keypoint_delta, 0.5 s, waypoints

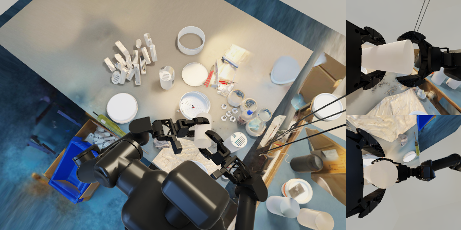R 136 1054 215, -66 16 73, 22 -89 40, 105. L 164 1082 270, 95 29 13, -22 89 -39, 79. Camera 1280, 0 96 29, 100 0 0

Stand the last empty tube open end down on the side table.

R499498502510460518491538483 L500500500504485508496516494
